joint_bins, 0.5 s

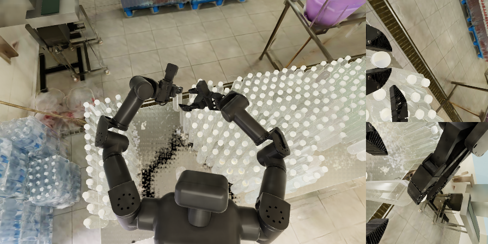R joints -73 -23 65 -78 -57 38 21, 621 99 260, 36 79 -50, 91 -42 -1, 105. L joints -76 33 -45 -80 101 71 46, 654 137 310, 66 -22 -72, -32 -95 0, 29. Camera -15 53 1196, 46 3 -89, 9 -100 1

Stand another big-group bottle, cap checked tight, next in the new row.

121 153 132 160 135 123 133 199 126 134 133 124 140 133 137 33
